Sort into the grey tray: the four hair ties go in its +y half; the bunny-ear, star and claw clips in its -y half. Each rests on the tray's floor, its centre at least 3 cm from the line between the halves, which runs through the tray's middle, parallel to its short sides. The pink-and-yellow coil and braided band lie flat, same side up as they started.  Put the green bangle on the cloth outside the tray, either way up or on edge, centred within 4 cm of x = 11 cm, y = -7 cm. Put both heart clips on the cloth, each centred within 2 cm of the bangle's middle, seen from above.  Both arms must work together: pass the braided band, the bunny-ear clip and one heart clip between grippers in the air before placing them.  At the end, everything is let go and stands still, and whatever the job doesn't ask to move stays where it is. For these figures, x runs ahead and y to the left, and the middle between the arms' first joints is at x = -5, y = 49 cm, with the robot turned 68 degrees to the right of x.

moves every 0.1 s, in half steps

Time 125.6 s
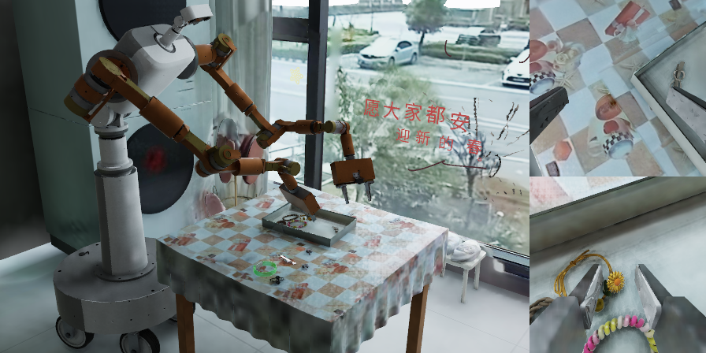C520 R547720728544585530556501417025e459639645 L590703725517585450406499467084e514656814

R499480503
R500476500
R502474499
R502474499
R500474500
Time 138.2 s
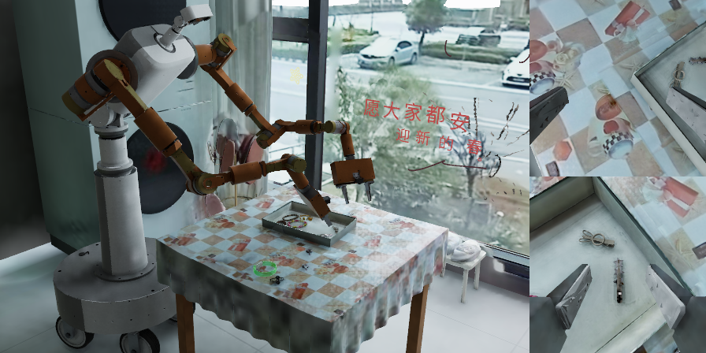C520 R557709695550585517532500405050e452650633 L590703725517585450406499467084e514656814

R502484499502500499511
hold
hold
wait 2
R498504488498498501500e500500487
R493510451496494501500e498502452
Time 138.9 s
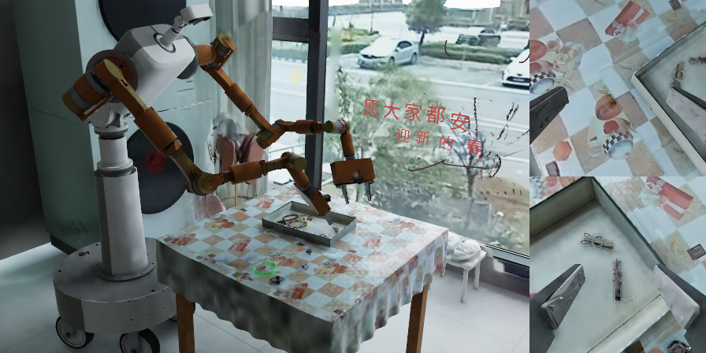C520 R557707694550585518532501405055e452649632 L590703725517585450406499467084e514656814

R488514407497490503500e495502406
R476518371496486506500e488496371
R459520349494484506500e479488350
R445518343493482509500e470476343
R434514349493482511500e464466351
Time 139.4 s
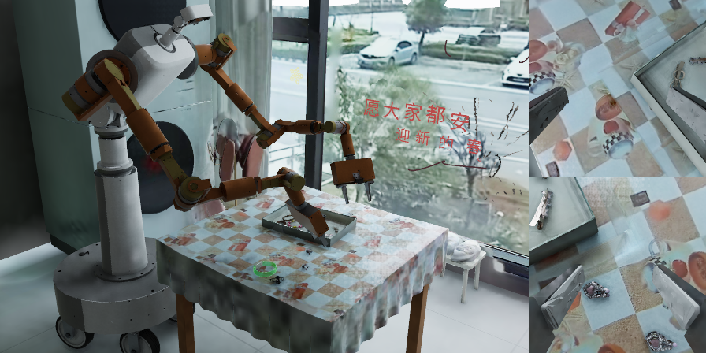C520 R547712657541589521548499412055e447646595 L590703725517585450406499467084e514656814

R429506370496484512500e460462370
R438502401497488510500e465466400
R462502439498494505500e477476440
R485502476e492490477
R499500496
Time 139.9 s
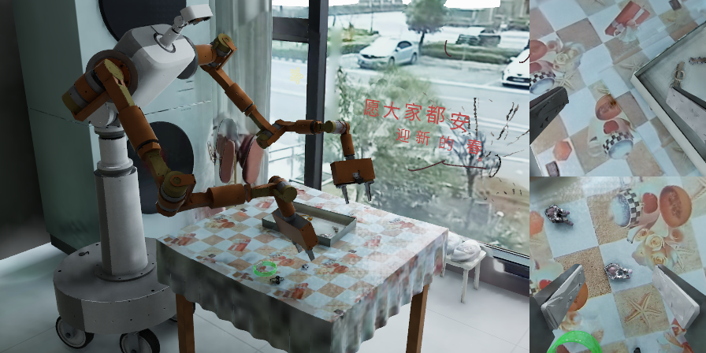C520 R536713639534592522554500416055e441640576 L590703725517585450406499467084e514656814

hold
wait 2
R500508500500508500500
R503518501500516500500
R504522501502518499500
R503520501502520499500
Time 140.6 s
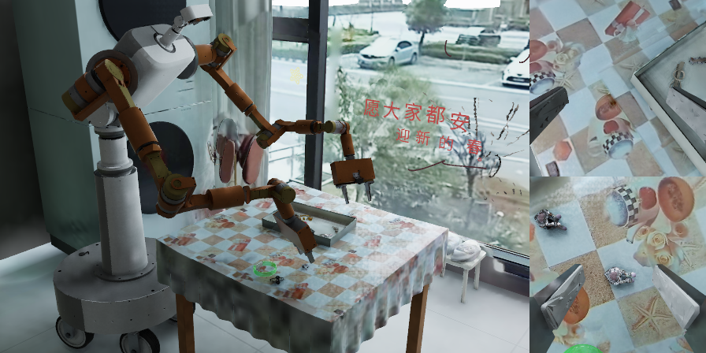C520 R536715640536591519546501411055e440642578 L590703725517585450406499467084e514656814

R502520499501520502500
R501522502500518500500
R500520500500510500500
R498518501
R500514500
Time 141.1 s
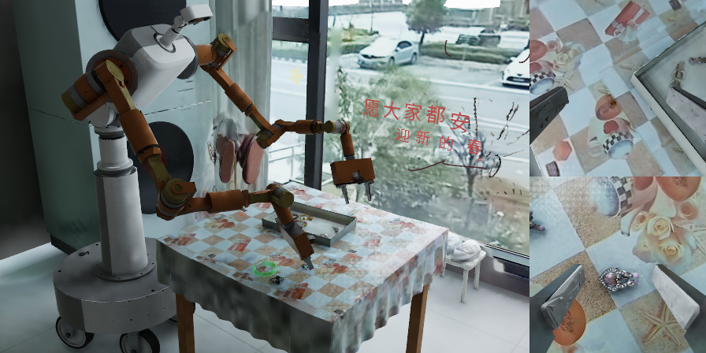C520 R537721639538591515534501406055e439645581 L590703725517585450406499467084e514656814

R500512500
R500510500
R501508502
R500506500
R500504500
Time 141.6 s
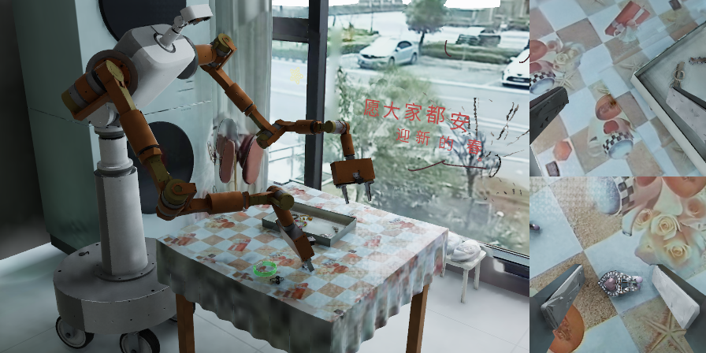C520 R537722639538591515534501406055e439646582 L590703725517585450406499467084e514656814

R500502500500500500495
R500502500500500500495
R500502500500500500495
R498500501500500500495
R498502501500500500495
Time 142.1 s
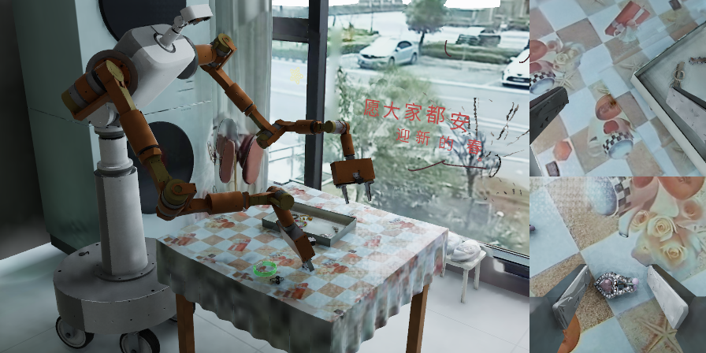C520 R537722639539591514535500406045e439646582 L590703725517585450406499467084e514656814

R498502501500500500495
R498500501500500500495
R498502501500500500495
R500502500500500500495
R500500500500500500495
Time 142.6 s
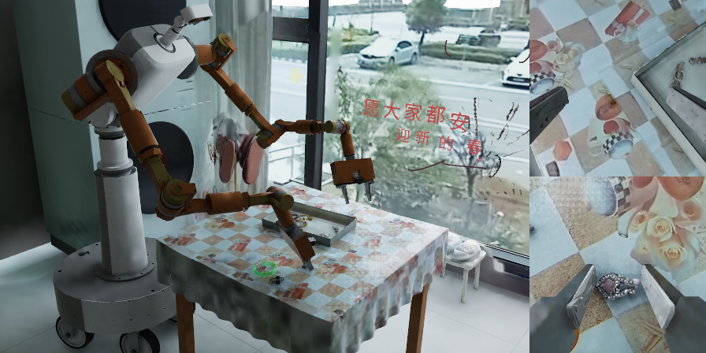C520 R538723639539591514535500406036e439646582 L590703725517585450406499467084e514656814

R498500501501500502495
R498500501501500502495
R501500502500500500495
R501502502500502500495
R498502501500502500495
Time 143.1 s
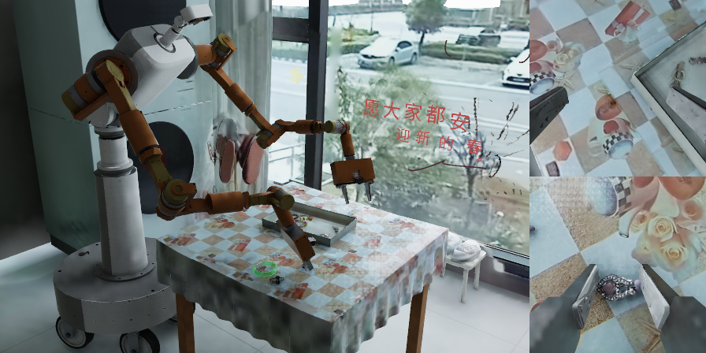C520 R537723639539591514535500406032e439646582 L589703725517585450406499467084e514656814

R498500501500500500508
R498492501
R498484501
R500478500
R500478500
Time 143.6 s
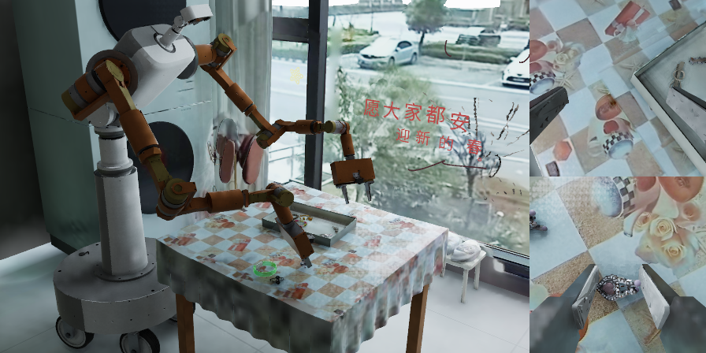C520 R536720640538591515535501406032e440645581 L589703725517585450406499467084e514656814

R500476500
R499476498
R502476499
R502478499
R500478500
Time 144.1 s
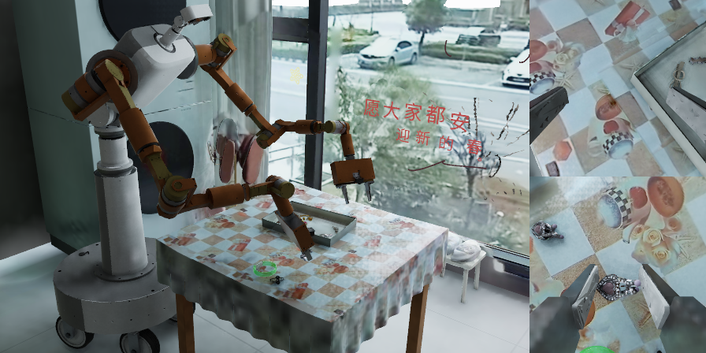C520 R536714640538591515535500406032e441643579 L589703725517585450406499467084e514656814

R500476500
R502476499
R500478500
R500488500
R501496497
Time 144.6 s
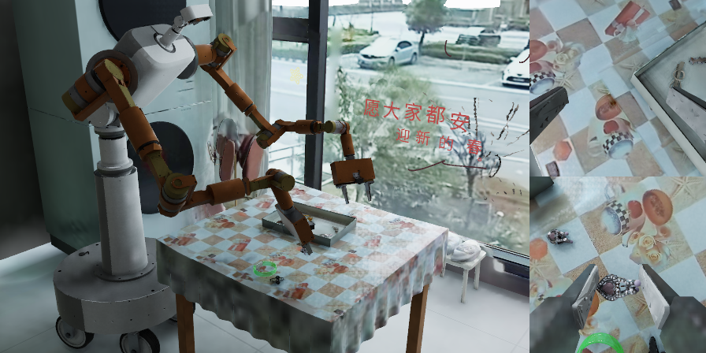C520 R536709640538591515535500406032e441642578 L589703725517585450406499467084e514656814

hold
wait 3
R508502510500504500500e505506513
R524508538500516500500e521518552
R538512571500530500500e535528594
R543510597500536500500e541530623
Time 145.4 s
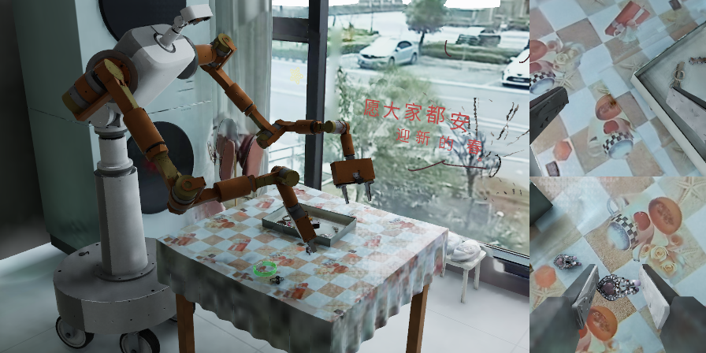C520 R542711649540592507518500402032e446645591 L589703725517585450406499467084e514656814

R537504606500534500500e538522633
R525500595500530500500e529514617
R514498563500520500500e516506575
R505496526e506502528
hold
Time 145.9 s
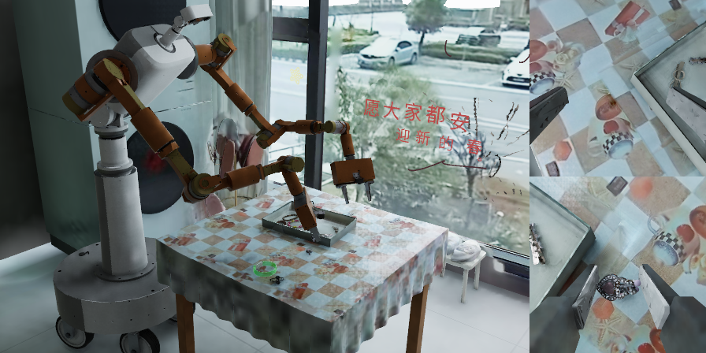C520 R547711666540592500499500400032e452648613 L589703725517585450406499467084e514656814

hold
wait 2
R500506500
R500510500
R498510501
R499510503
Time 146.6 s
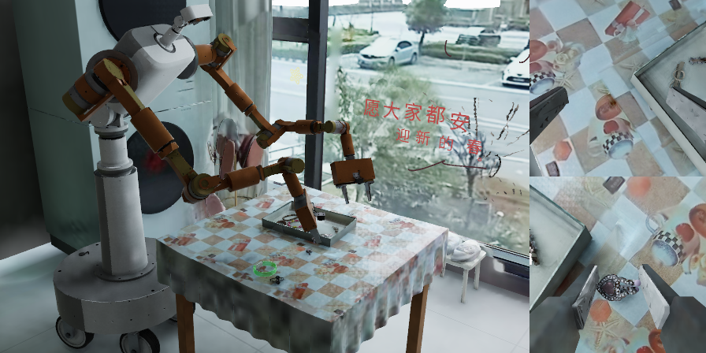C520 R547712665540592499499500400032e452648613 L589703725517585450406499467084e514656814

R501508502
R500506500
R500506500
R500506500
R500506500
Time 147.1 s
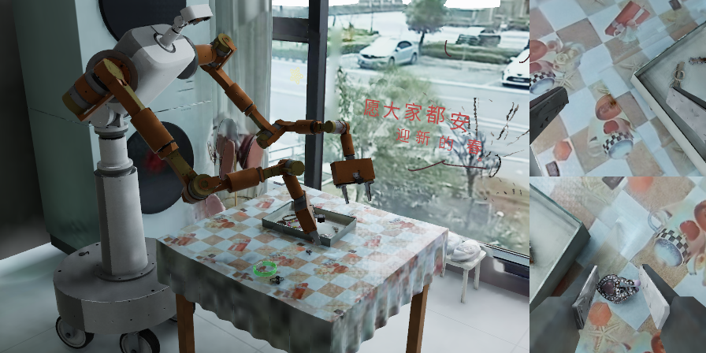C520 R547714665540592499499500400032e451649613 L589703725517585450406499467084e514656814

R501506502
R501504502
R500504500
R500504500
R498504501
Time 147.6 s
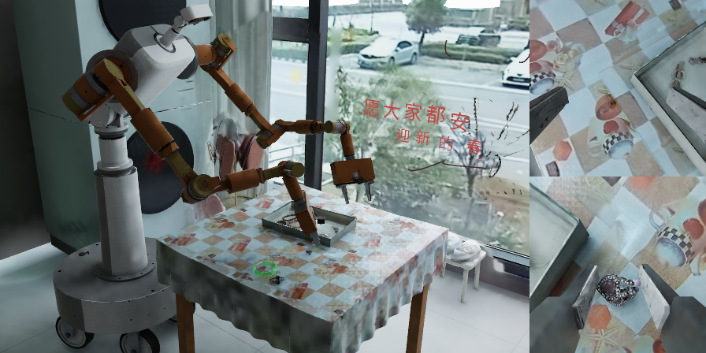C520 R547715665540592499499500400032e451649614 L589703725517585450406499467084e514656814

R500504500
R501504502
R501504502
R500506500
R500506500
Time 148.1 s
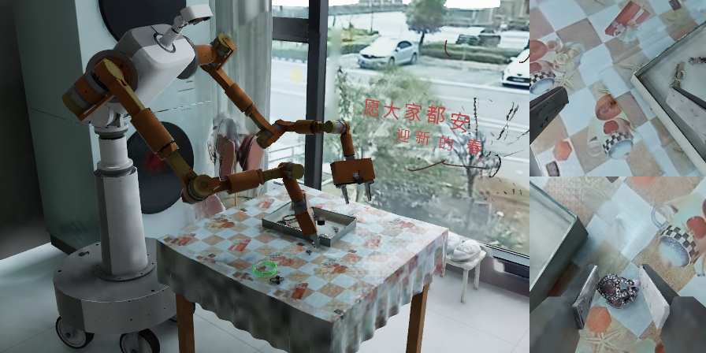C520 R548717665540592499498500400032e451649614 L589703725517585450406499467084e514656814

R500504500
hold
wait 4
R504510499502494499500
R508520497501490497500
R503520497
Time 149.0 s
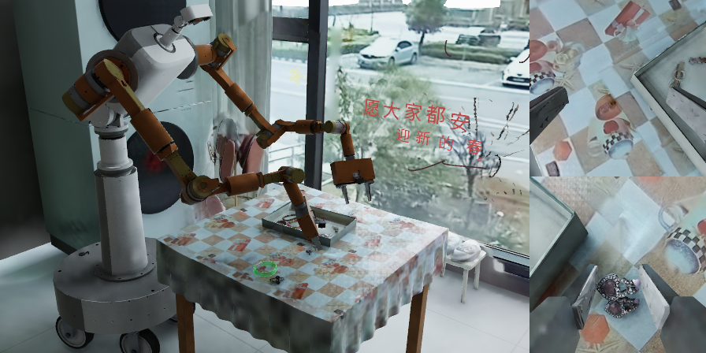C520 R548719665541591502503501400032e451650614 L589703725517585450406499467084e514656814

R499518498
R500514500
R500510500
R500506500
R500506500
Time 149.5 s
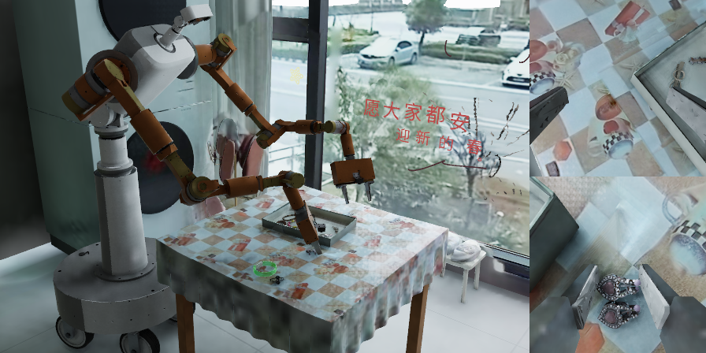C520 R548723665541591502503501400032e450650614 L589703725517585450406499467084e514656814

R500504500500500500514
R501500502500500500510
hold
hold
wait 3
R498490501
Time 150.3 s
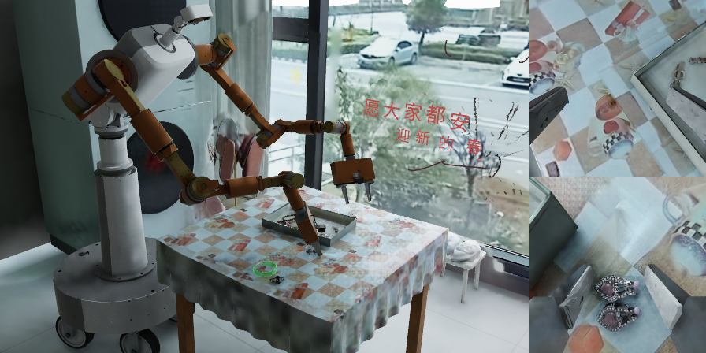C520 R548723665541591501503500400042e450650614 L589703725517585450406499467084e514656814

R500480500
R499476498
R499474498
R502474499
R500474500
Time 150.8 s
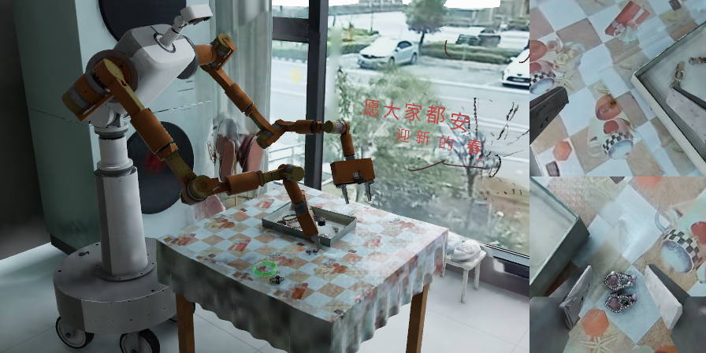C520 R548717665541591502503500400042e451649613 L589703725517585450406499467084e514656814

R499472498
R501472497
R502474499500500500540
R500474500500500500540
R500486500500500500522
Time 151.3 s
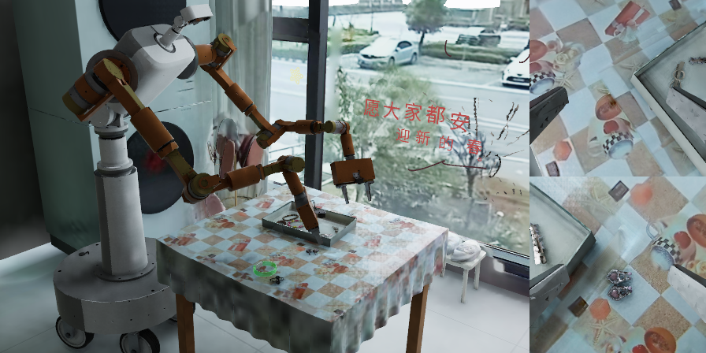C520 R548709665541591502504500400083e452647611 L589703725517585450406499467084e514656814

hold
hold
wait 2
R497500491500494500500e499498485
R489498470497480497500e491492444
R474500444495464493500e480482395
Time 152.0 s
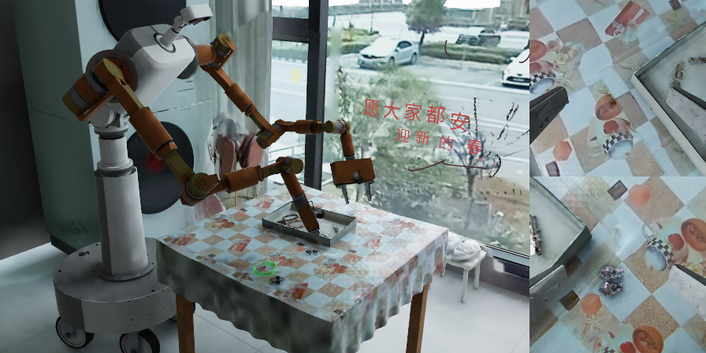C520 R546709661542590506515499401084e450645602 L589703725517585450406499467084e514656814

R446504426495452493500e463470358
R414506412494446496500e449454338
R381510410496444501500e436438336
R359510414498450505500e430428349
R357506425501460508500e429426372
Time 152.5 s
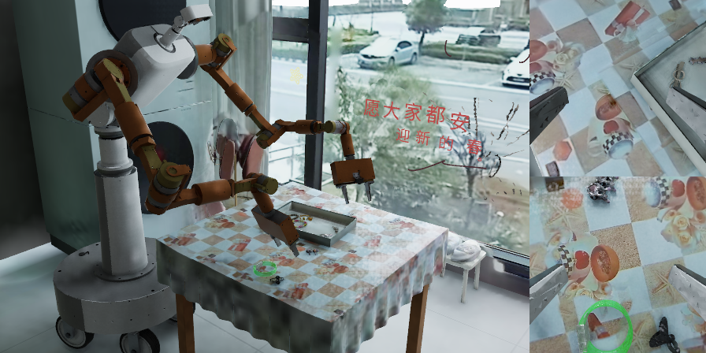C520 R517711641535590524561498421084e436632564 L589703725517585450406499467084e514656814

R377502441501470508500e440436407
R423498463502482506500e462458446
R471498485501494502500e486484479
R497500497
hold
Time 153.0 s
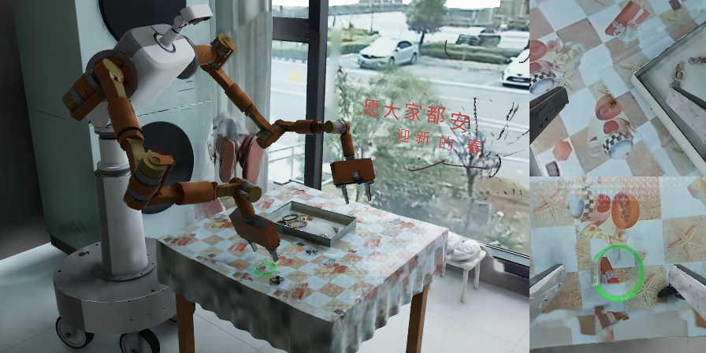C520 R503711635529591529570500428084e428624552 L589703725517585450406499467084e514656814

hold
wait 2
R500508500
R497518499
R499520498
R498522501
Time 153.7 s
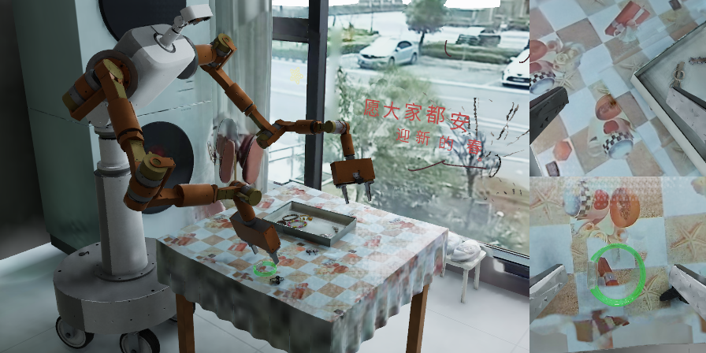C520 R504713635529591529569500428084e428625552 L589703725517585450406499467084e514656814

R500522500
R500522500
R500520500
R498520501
R498520501
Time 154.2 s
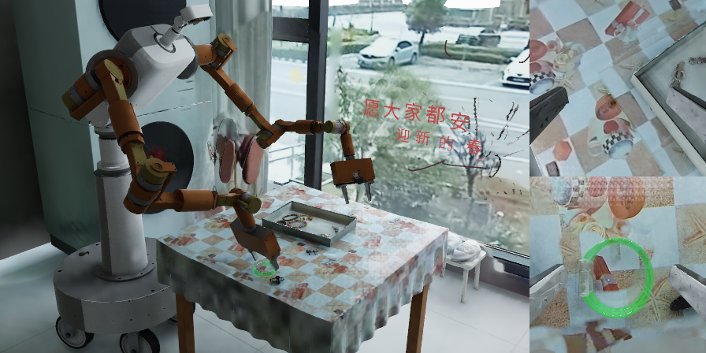C520 R504719635530591529569500428084e428628554 L589703725517585450406499467084e514656814

R500518500
R500514500
R500512500
R500510500
R500508500
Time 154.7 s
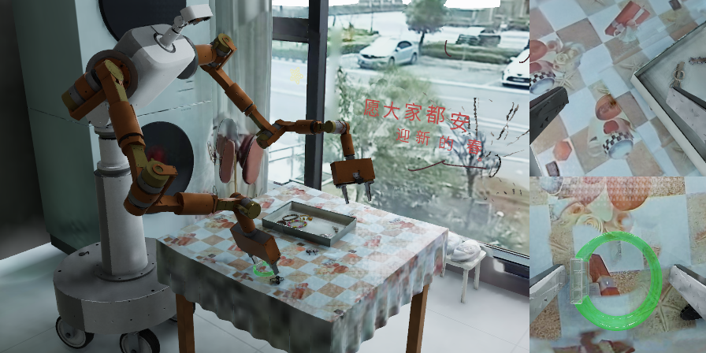C520 R504722635529591529569500428084e427629555 L589703725517585450406499467084e514656814

R500506500
R500504500
R500502500500500500495
R498500501500500500495
R499500498500500500495
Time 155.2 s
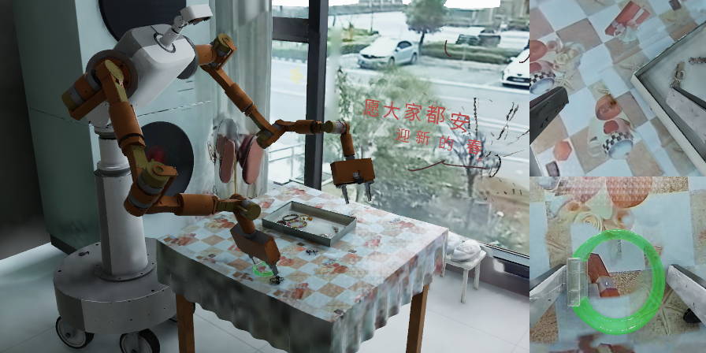C520 R504723635530591529569500428078e427630555 L589703725517585450406499467084e514656814

R500502500500500500495
R500502500500500500495
R500500500500500500495
R500500500500500500495
R500500500500500500495
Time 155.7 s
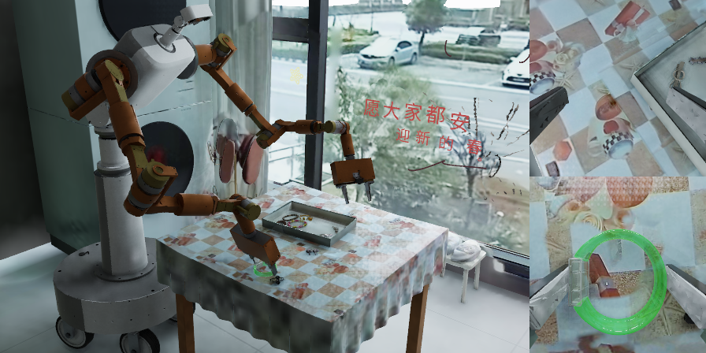C520 R504723635530591529569500428071e427630555 L589703725517585450406499467084e514656814

R500500500500500500495
R500500500500500500507
hold
R500490500
R500478500
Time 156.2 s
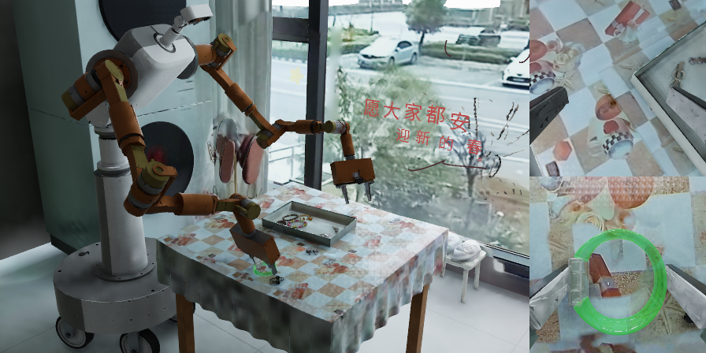C520 R503722635529591529570500428071e427629555 L589703725517585450406499467084e514656814

R500474500
R502474499
R500472500
R499472498
R502472499
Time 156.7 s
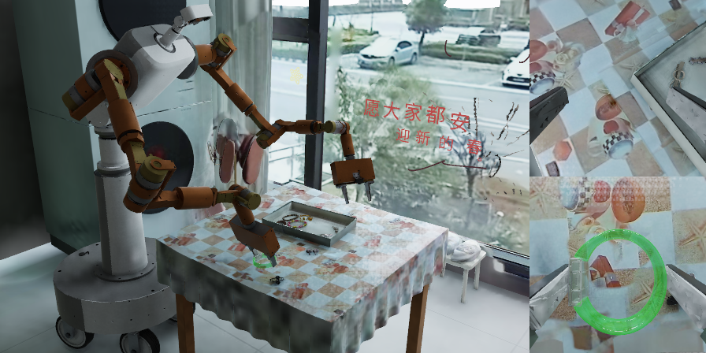C520 R503715635529591529570500428071e428626553 L589703725517585450406499467084e514656814

R502474499
R500474500
R500474500
R502484499
R502496499
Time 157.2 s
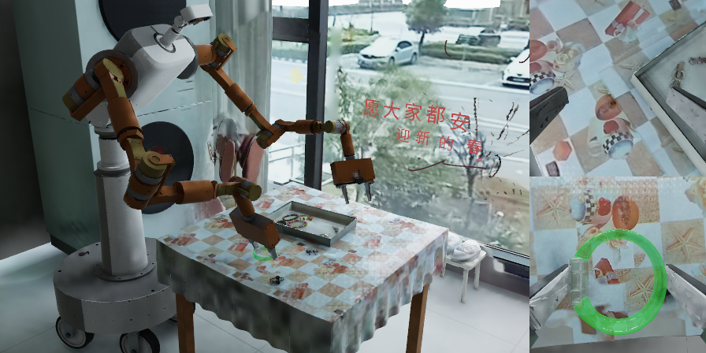C520 R503709635530591529570500428071e429624552 L589703725517585450406499467084e514656814

hold
hold
R517500507500502500500e510508511
R560502525499510496500e531530540
R607504551497522492500e556556580
R634502574500530494500e570568615
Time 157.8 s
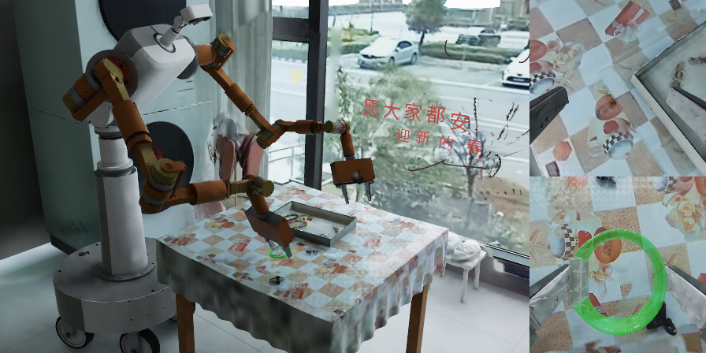C520 R516710639534591524563497422071e435630560 L589703725517585450406499467084e514656814

R634500591501534497500e575570641
R614500600503538501500e569560652
R582502600504536505500e554544646
R551502584504526505500e538530620
R525502553504516505500e520516574
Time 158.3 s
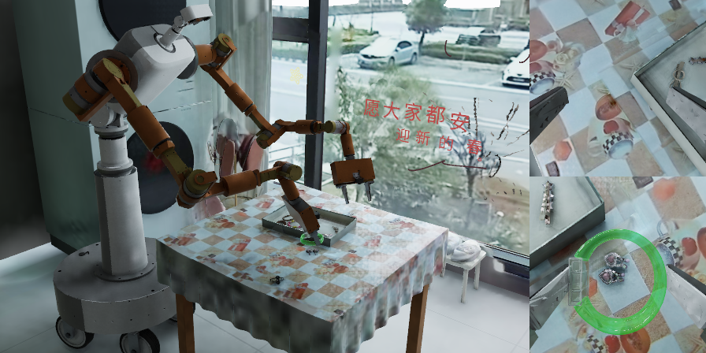C520 R543711664539591514534500406071e451644597 L589703725517585450406499467084e514656814

R508500523501506502500e508504529
R501500504
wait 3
R500504500
R499510503
R499510503
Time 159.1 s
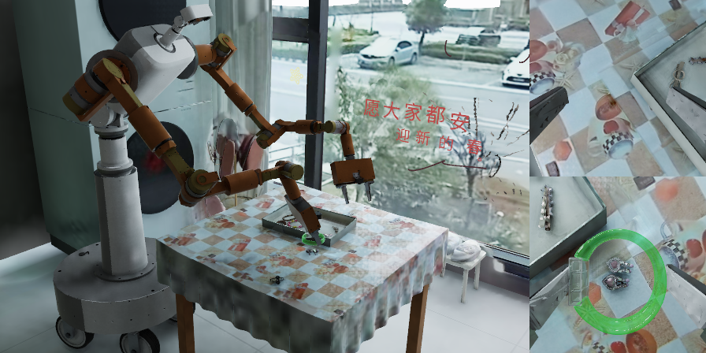C520 R544712665539591513532500405071e452645601 L589703725517585450406499467084e514656814

R500510500
R500506500
R500506500
R500506500
R500506500
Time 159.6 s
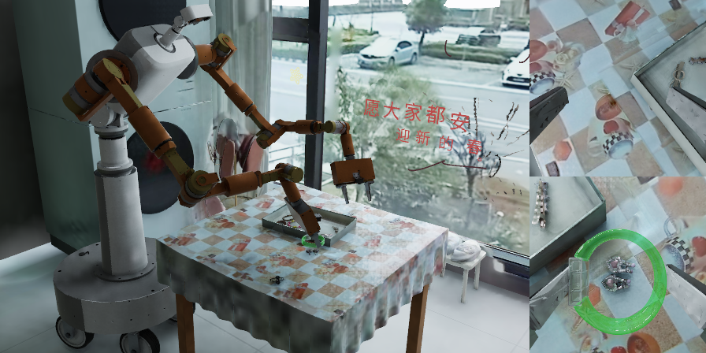C520 R544714665539591513531500405071e451645601 L589703725517585450406499467084e514656814

R501506502
R500506500
R500506500
R500504500
R500504500
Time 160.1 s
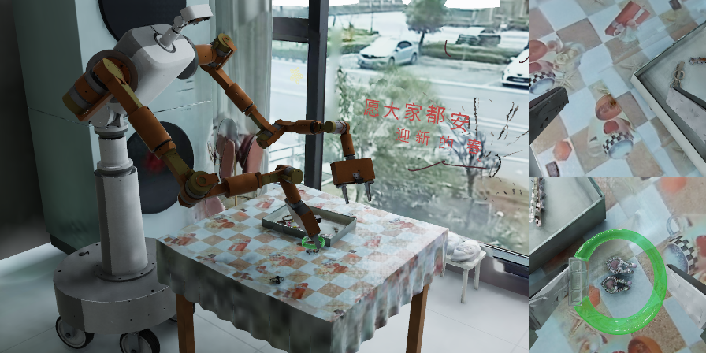C520 R544715665539591513531500405071e451646602 L589703725517585450406499467084e514656814

R500504500
R500504500
R500504500
R500506500
R500506500
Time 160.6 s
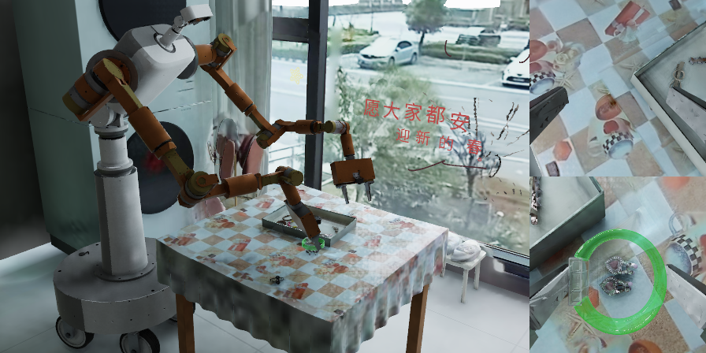C520 R544716665539591513531500405071e451646602 L589703725517585450406499467084e514656814

R498504501
R498504501
hold
hold
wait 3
R503508501
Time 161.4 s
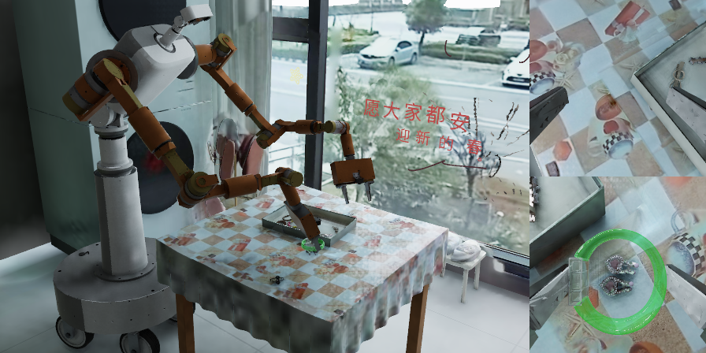C520 R544717665539591513531500405071e450646602 L589703725517585450406499467084e514656814

R504516501
R503520501
R500518500
R498514501
R500510500
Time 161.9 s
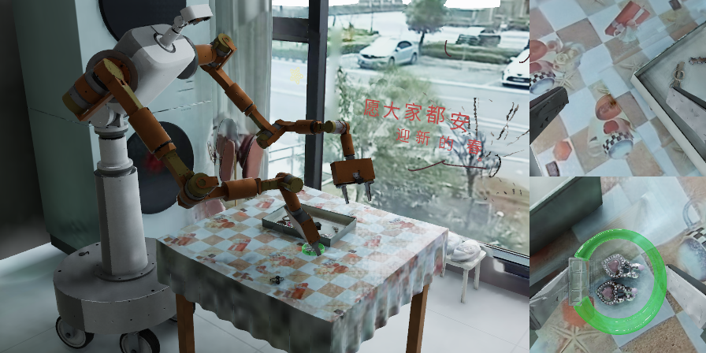C520 R544722665539591513531500405071e450647604 L589703725517585450406499467084e514656814

R500506500
R500506500
R501504502500500500514
R501500502500500500507
hold
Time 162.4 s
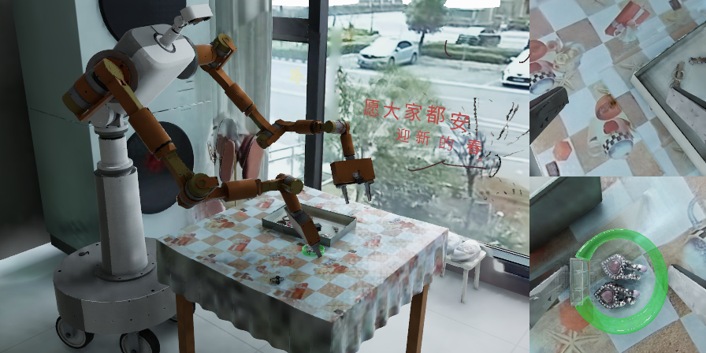C520 R544723665539591513532500405078e450647604 L589703725517585450406499467084e514656814

hold
hold
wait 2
R500490500
R500480500
R500476500
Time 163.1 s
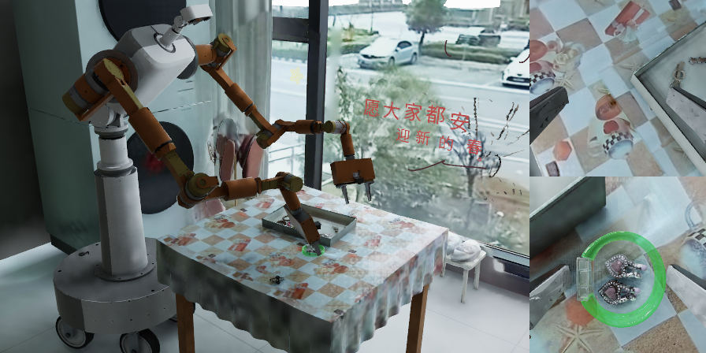C520 R544720666539591513532500405078e450647604 L589703725517585450406499467084e514656814

R499474498
R499472498
R502472499
R502474499
R500474500
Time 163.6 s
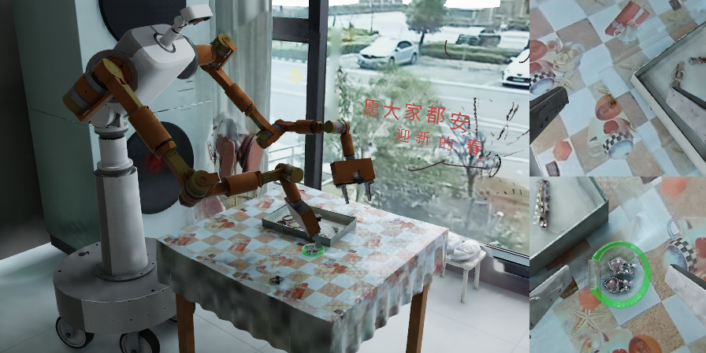C520 R544713666539591513532500405078e451645602 L589703725517585450406499467084e514656814

R500474500500500500495
R502474499500500500495
R501486497500500500495
R499496498500500500495
R500500500500500500495
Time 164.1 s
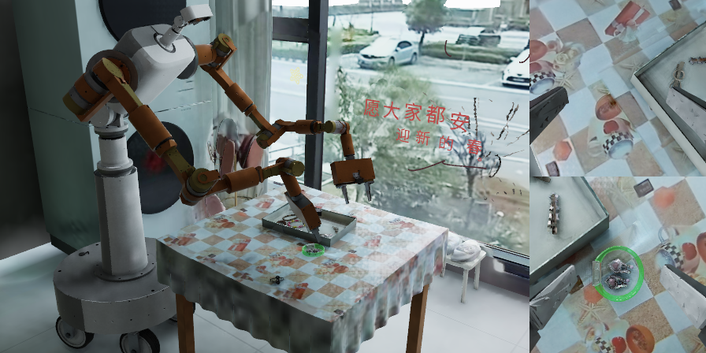C520 R544709666539591513532500405067e452644601 L589703725517585450406499467084e514656814

R500500500500500500495
R500500500500500500495
R500500500500500500495
R500500500500500500495
R500500500500500500495
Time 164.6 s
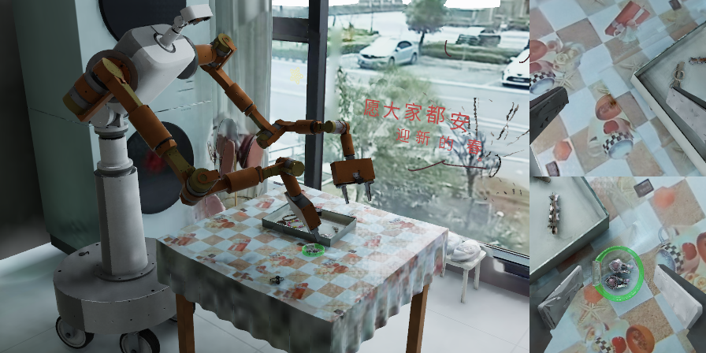C520 R544709666539591513532500405058e452644601 L589703725517585450406499467084e514656814

R500500500500500500495
R500500500500500500495
hold
hold
hold
R499500485499502498500e497498484
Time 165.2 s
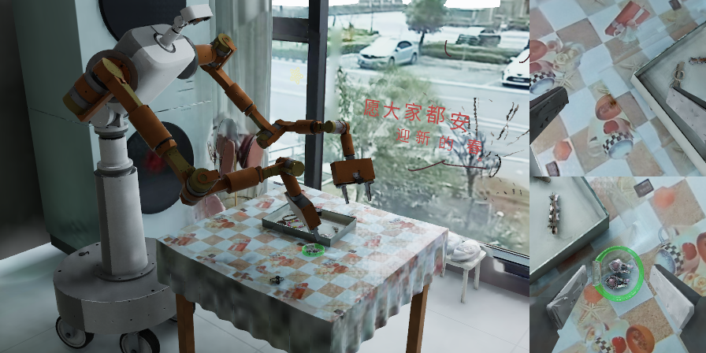C520 R544709665539591513532500405051e451643598 L589703725517585450406499467084e514656814

R497500448499504492500e485490446
R489502404497506486500e469480401
R472502372498508484500e451466369
R444504361499506485500e436448349
R417504362500504489500e423434349
